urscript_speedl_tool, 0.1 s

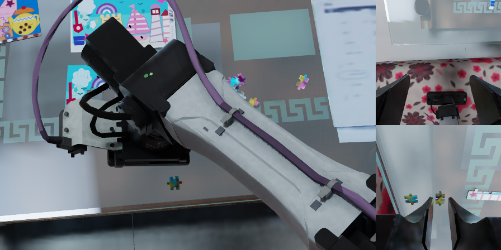R -51 686 196, -25 97 -2, -7 0 100, 22. L -375 411 97, -2 87 50, 100 -1 6, 87. Camera 704, -3 95 32, 100 3 0

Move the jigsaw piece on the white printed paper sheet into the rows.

speedl(in_tool([-0.036, 0.045, -0.035, -0.29, 0.02, 0.75]), a=5) # right
rq_move(193) # right
speedl(in_tool([0.000, 0.000, 0.000, 0.00, 0.00, 0.00]), a=5) # left
rq_move(0) # left
